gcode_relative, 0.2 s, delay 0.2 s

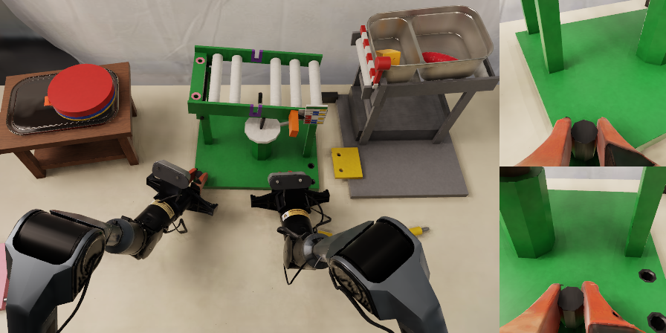R 451 -95 33, 92 6 -39, 6 -100 -1, 17. L 459 99 35, 81 -43 -39, -47 -88 0, 18. Camera -2 -8 849, 51 -1 -86, -2 -100 0

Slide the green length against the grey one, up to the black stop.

T1 G91 G1 X1.6 Y-10.8 Z-3.2 A0.5 B0.1 C-0.8 S12.9
T2 G91 G1 X2.8 Y-12.2 Z-2.8 A0.3 B-0.1 C-0.5 S13.7
